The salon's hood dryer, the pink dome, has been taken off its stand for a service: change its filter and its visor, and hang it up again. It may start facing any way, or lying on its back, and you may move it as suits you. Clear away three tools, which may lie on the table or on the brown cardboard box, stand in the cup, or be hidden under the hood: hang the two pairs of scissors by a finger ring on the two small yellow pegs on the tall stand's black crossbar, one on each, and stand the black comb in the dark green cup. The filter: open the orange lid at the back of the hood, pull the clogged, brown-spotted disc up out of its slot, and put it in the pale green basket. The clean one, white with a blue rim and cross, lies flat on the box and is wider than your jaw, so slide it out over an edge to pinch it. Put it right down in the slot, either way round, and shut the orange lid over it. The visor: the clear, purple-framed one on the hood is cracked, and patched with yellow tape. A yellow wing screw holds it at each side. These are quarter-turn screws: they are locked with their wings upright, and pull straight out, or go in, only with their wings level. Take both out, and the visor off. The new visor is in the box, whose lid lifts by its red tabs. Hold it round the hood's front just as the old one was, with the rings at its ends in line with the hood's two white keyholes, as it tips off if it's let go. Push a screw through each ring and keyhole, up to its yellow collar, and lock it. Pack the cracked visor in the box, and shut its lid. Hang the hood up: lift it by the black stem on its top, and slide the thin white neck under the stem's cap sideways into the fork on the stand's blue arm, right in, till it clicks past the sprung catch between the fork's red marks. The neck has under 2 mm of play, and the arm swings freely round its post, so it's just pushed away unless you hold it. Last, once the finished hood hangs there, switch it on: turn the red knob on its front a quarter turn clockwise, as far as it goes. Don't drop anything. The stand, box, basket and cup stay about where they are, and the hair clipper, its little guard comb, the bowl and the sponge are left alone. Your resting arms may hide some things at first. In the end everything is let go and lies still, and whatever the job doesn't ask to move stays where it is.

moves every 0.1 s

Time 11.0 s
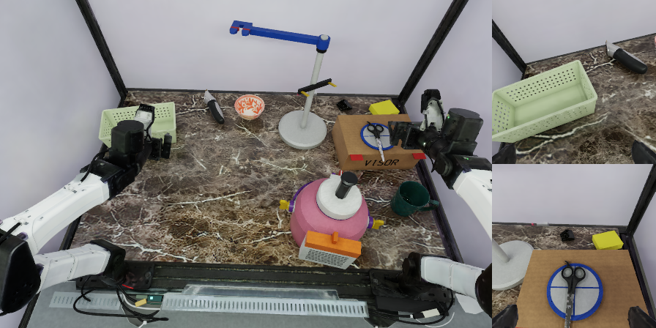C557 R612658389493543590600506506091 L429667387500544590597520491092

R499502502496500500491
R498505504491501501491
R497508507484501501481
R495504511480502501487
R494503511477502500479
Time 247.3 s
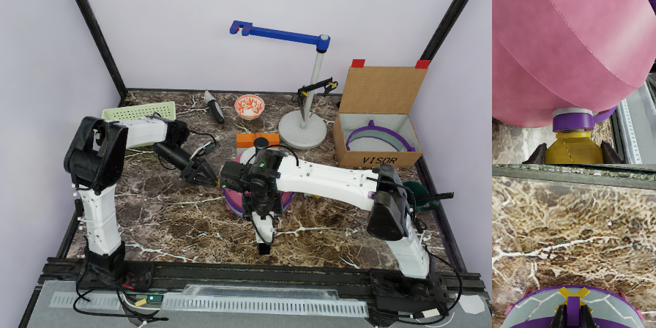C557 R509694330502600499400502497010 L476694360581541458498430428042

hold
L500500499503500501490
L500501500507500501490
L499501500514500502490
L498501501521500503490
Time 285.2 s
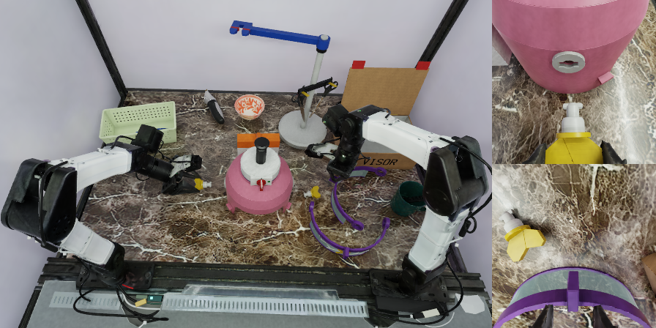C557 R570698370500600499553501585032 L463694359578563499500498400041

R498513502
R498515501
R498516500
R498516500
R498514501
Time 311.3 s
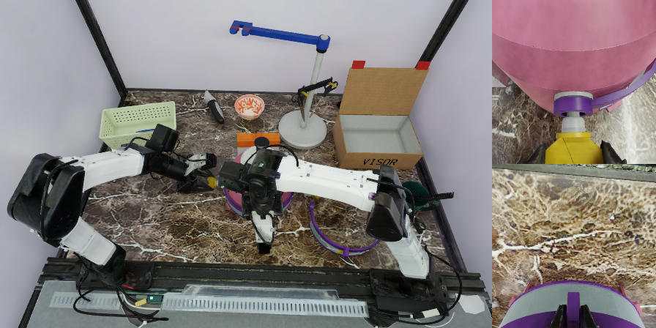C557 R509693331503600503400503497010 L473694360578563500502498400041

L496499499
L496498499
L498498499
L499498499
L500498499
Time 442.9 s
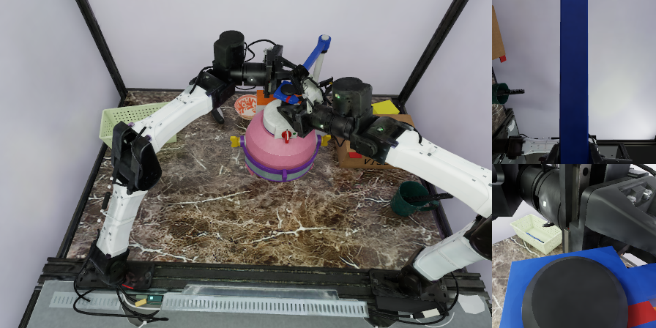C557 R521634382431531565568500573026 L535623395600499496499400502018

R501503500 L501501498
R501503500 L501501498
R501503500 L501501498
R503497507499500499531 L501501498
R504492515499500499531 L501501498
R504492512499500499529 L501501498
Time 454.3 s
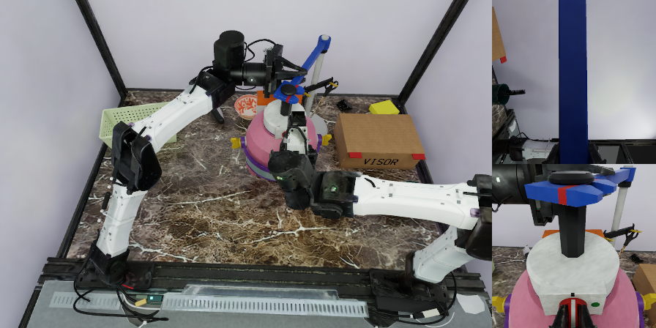C557 R524641364497517598600502503008 L535623395600499496499400501018

R498506500
R499506500 L501500498
R499506500
R499506500
R499506500 L501500498
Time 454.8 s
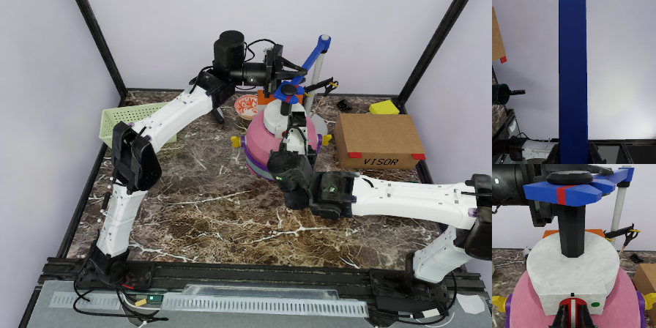C557 R524641364498516599600503502008 L535623395600499496499400501018

R499505500
R499505500499499497500 L500501498
R499505499499499497500 L500501498
R499505499499499497500
R499505499499499497500
R500505500499499497500 L501501498
R500504500499499502500
R499504500499499506500 L500501498
R499504500498499513500 L501501498
R500505499498499519500 L501501498
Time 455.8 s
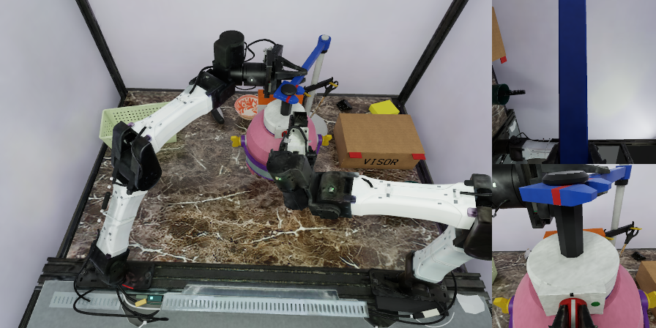C557 R524641364498516599600507501008 L535623395600499496499400501018

R500505499498498525500 L500501498
R500504499498498527500
R500503499498497529500 L500501498
R499503499497497529500 L501500498
R499503499497497529500 L501501498
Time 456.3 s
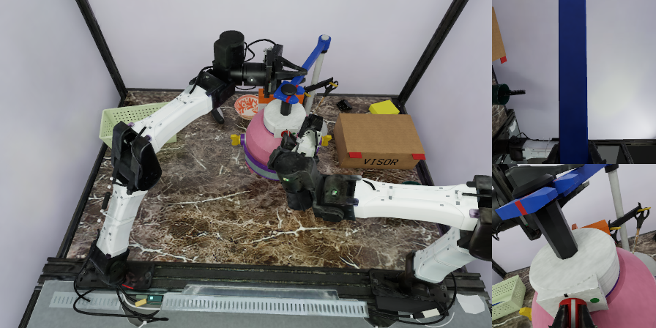C557 R524641364494514599591541500008 L535623395600499496499400501018

R499502499497496529500
R499503499498496529500
R499503499498496529500
R499502499498496529500 L500501498
R498501499498496529500
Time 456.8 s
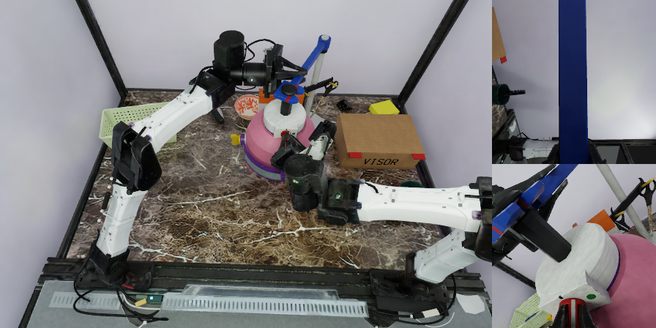C557 R525642364490511599572569500008 L535623395600499496499400501018

R498501499498496530500
R498501499498496530500 L501501498
R498501499498496529500 L501501498
R498500499498496529500
R499500499498496530500
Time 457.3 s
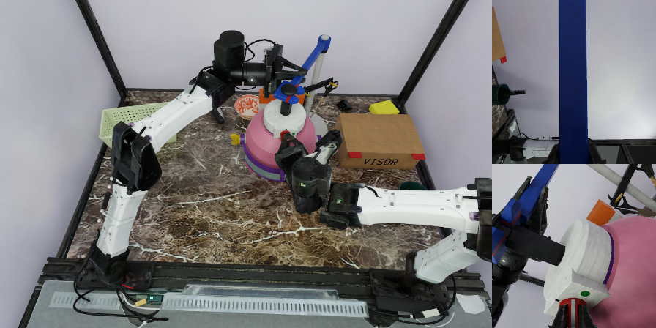C557 R525642364487507599548588500008 L535623395600499496499400501018

R499500499498495530500
R499500499499495530500
R498498499499495530500 L500501498
R498498499499496528500 L500500498
R498498499499496527500 L501501498
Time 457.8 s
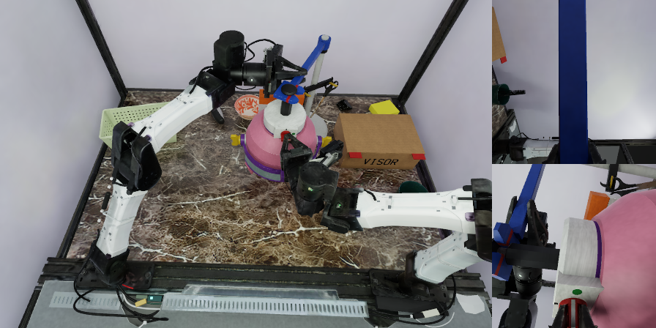C557 R525642364485502599512599500008 L535623395600499496499400501018

R498498500499496524500 L500501498
R498498500500496522500 L500501498
R498498500500496516500
R497498500500497510500 L501501498
R499498500500498507500 L501501498
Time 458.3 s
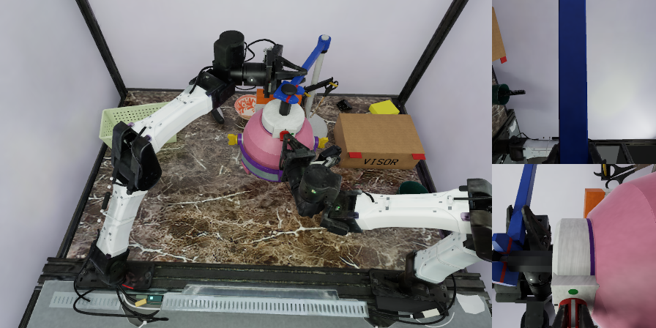C557 R524642364483499599494600500008 L535623395600499496499400501018

R501499500500499505500
R501499500500499504500 L500501498
R501499500500499504500
R501499500500499504515 L500501498
R502499501500499503515 L501501498
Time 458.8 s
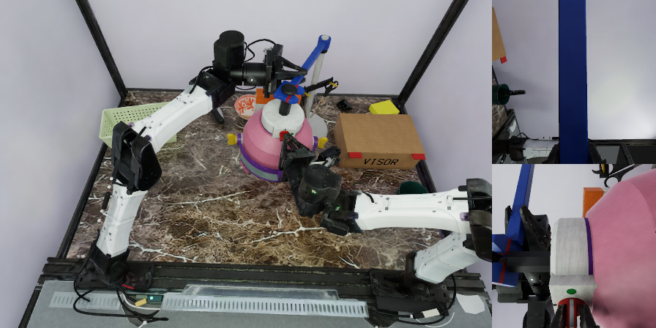C557 R524642364482499598492600499010 L535623395600499496499400501018

R501498500500500502511 L500501498
R501493500 L500500498
R501493500 L501501498
R502493500 L501501498
R504493491 L500501498
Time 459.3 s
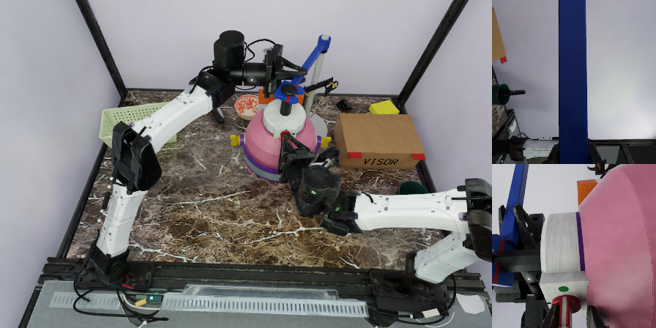C557 R523644364481500598490600498022 L535623395600499496499400501018

R506493484 L500501498
R507494480 L500500498
R508494483 L501501498
R508495485 L501501498
R509494487 L500501498
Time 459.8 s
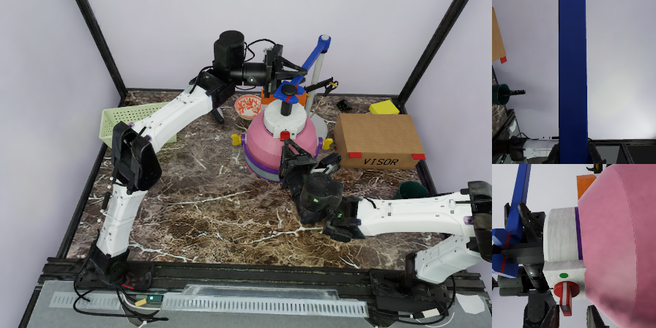C557 R524644360481500598490600498022 L535623395600499496499400501018

R509494486
R508492486 L501501498
R509491487 L501501498
R509491487 L501501498
R508493487
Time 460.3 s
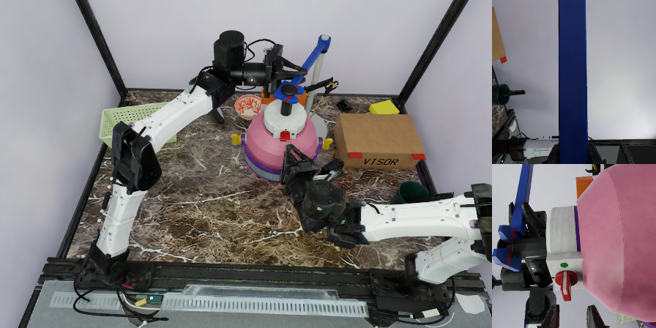C557 R525644356481500598491600498022 L535623395600499496499400501018

R507492490 L500501498
R507492494 L500500498
R507492496 L501501498
R506492497 L501501498
R506492497 L500501498
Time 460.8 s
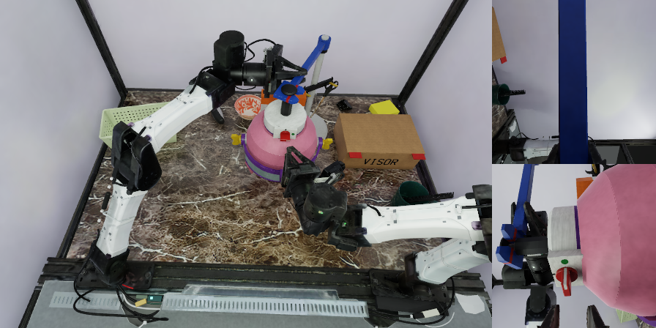C557 R525644354481500598491600498022 L535623395600499496499400501018

R505492497 L500501498
R505493497 L501501498
R503494497 L500500498
R501498498
L500501498
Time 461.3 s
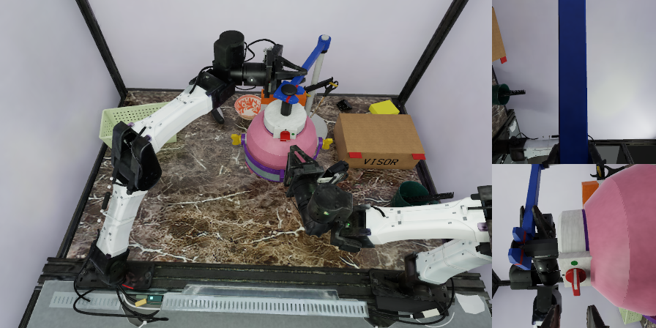C557 R527642353482498598490599500022 L535623395600499496499400501018

L501501498
hold
L501501498
L500501498
hold
L500500498
L500501498
L500500498
R506501497500499499520 L501501498499502500540
R513501494500499499520 L501501498499502500540
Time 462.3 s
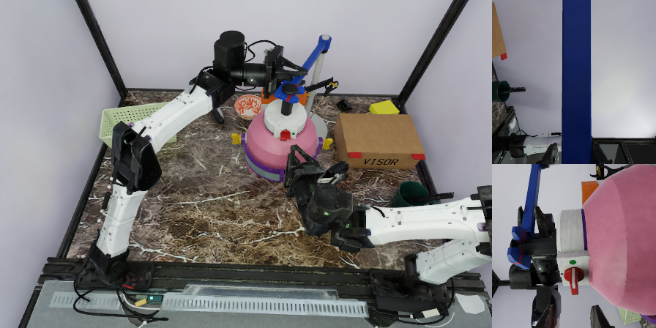C557 R527643353482499598491600500034 L535624393600501492501400504040

R520500491500499500532 L500500500500500500540
R524496490501500501520 L496494513504495498511
R525495490501500501513 L494492518506493497506
R525498490 L495492518506493497500
R517498493 L495492517506493497500
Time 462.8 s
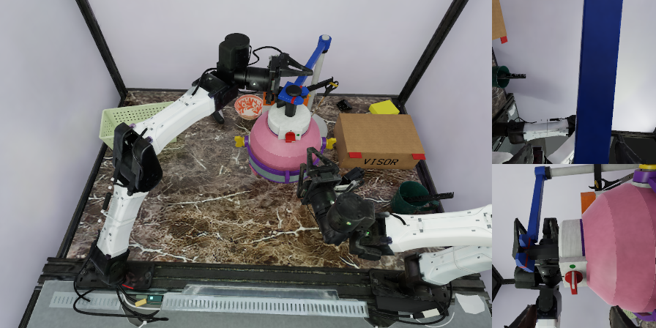C557 R536643349481498598490599500060 L536624390599502488503400507065

R510497497 L496493515506494497500
R504498500 L498496511505496498500
L501499505503498499500
L502501502
L503505501
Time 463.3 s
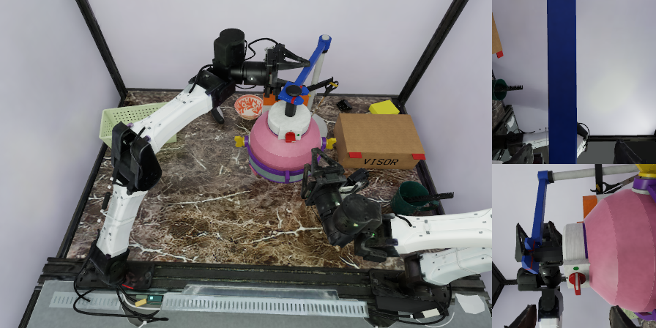C557 R537642348481497598489599500060 L535621393600499493499400502065

L493507500
L484507500
L475508501
L469502499
L470491493
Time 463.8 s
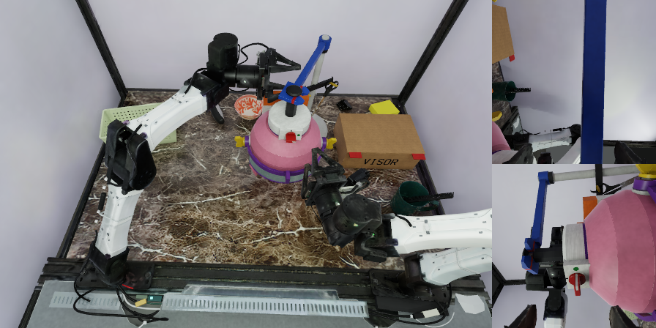C557 R537642348481498598490599501060 L529626397600502497502400504065

L477487488502504498500
L483487485502505498500
L486491486501505499500
L486495488500504500500
L485496490499504500500
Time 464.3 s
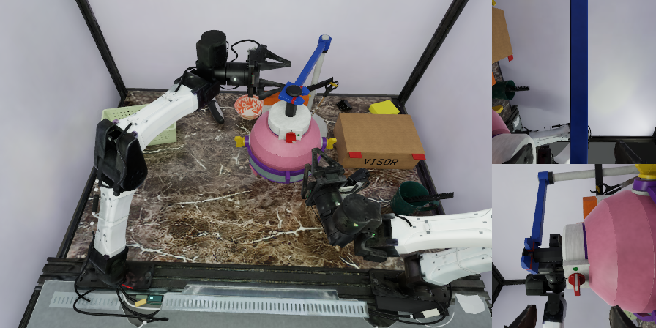C557 R537642348481498598490599500060 L524624397600500497500400502065

L485496490500504500500
L486495489500504500500
L487495489500504500500
L491495488499504500500
L493495488499504500500
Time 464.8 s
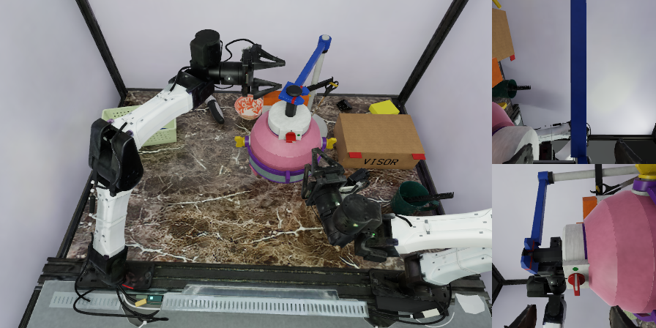C557 R537642348481498598490600500060 L521624397600500497500400502065

L495496488499504500500
L495497489499503500500
L495497489499503500500
L495496489499503500500
L496494491500503500500
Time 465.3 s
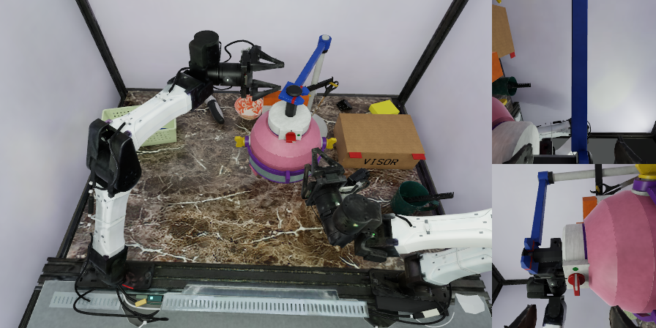C557 R537642348481498598490600500060 L520623396600500495500400502065

L497495494
L499500497
L500503500
L501505502
L501505502
L501504502
L501505502
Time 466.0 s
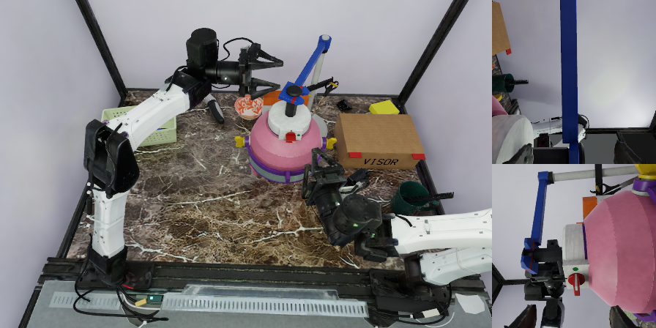C557 R537642348481498598490600500060 L519621394600499493499400501065

L501504502
L501504502
L501503502
L501503502
L501502502
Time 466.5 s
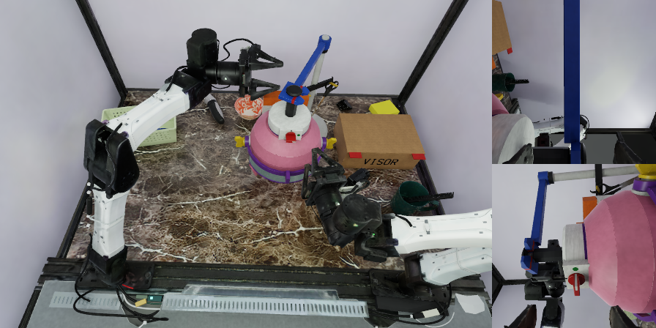C557 R537642348481498598490600500060 L519622394600500493500400502065

L501502502
L501502502
L501502502
L501502501
L501502502
L501502502
L501502501
L501502501
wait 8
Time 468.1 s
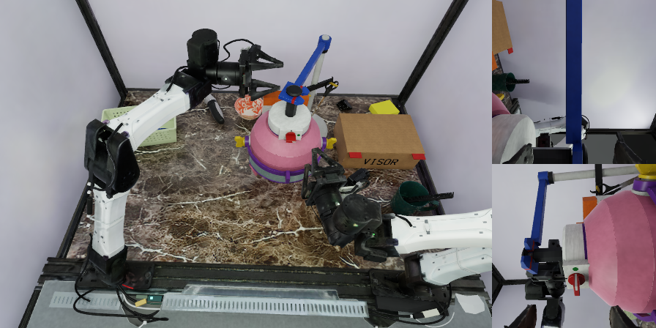C557 R537642348481498598490600500060 L519622394600500493500400502065

done
